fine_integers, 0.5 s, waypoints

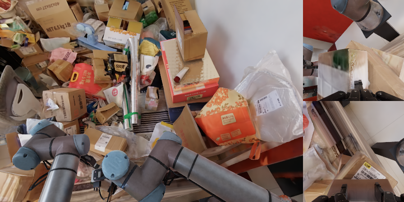R 255 163 374, 3 13 -99, -82 57 5, 50. L 325 271 355, -48 -51 -72, 34 64 -68, 0. Camera 148 43 1115, 54 -12 -83, -22 -98 0
25529,16273,37358,-14043,27077,1598,5036,32545,27063,35496,-7281,-25266,9512,9

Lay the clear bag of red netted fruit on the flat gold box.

25587,14523,41942,-14039,27081,1606,4952,34878,28664,39576,-7282,-25270,9512,33
